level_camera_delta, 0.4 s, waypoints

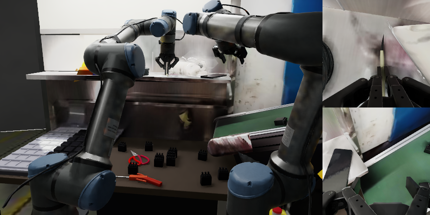R 337 70 1191, 47 70 54, 75 0 -66, 84. L 29 136 1397, -3 95 31, 100 1 7, 7. Camera 572, 0 23 97, 100 0 0

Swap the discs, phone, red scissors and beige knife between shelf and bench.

R500500500500500500499 L499499500501500500517
